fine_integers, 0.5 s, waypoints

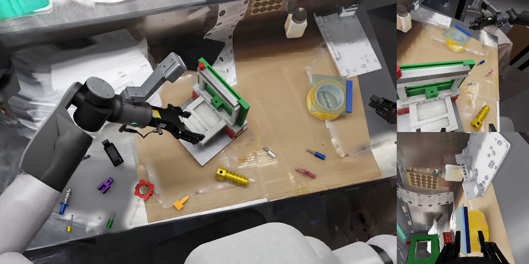R 335 -537 72, 86 43 -27, -20 -21 -96, 27. L 399 -27 200, -18 -69 -70, -94 -8 33, 70. Camera 108 61 1099, 29 -10 -95, -34 -94 0
33474,-53713,7155,-16898,9336,-8368,2686,39936,-2700,20028,18570,-14922,4053,7040

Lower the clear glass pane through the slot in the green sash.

34842,-53734,6325,-15590,9627,-7903,2701,39944,-2697,20034,18575,-14920,4057,7040
